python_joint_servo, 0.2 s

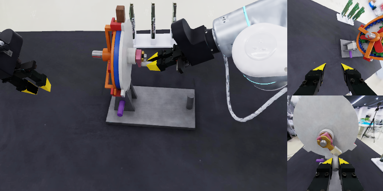R joints -1 -56 23 92 -14 64 -62, 704 -17 157, 13 86 -49, 99 -15 -1, 14. L joints 23 -18 -14 106 30 44 1, 622 272 171, 18 -43 -89, -19 -90 40, 39. Camera 128 17 686, 66 0 -75, -4 -100 -3
right.servo_j([-0.012, -0.977, 0.408, 1.607, -0.245, 1.112, -1.074])
right.gripper.move(0.014)
left.servo_j([0.398, -0.307, -0.248, 1.853, 0.516, 0.765, 0.009])
left.gripper.move(0.039)

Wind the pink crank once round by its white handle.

right.servo_j([-0.006, -0.987, 0.420, 1.547, -0.247, 1.068, -1.072])
right.gripper.move(0.000)
